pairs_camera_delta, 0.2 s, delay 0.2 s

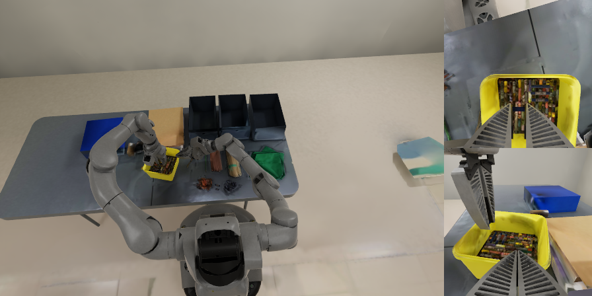R -261 46 1422, -89 24 39, 2 -83 55, 0. L -345 86 1370, 2 50 86, -98 -15 11, 19. Camera 1325, -1 -56 -83

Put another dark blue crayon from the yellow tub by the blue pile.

R: position x=+0 y=+0 z=+0 | L: position x=+3 y=-2 z=-1 rotation rx=+0.2 ry=+0.3 rz=-0.1 grip=-5
